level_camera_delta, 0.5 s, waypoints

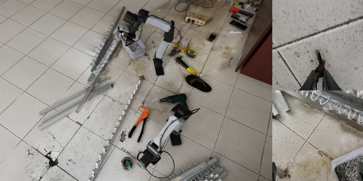R -77 977 1079, -48 87 -6, -12 1 99, 98. L 96 1241 254, -1 100 -2, -66 1 75, 11. Camera 1282, 0 85 53, 100 0 0

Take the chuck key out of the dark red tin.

L500508500501499500494
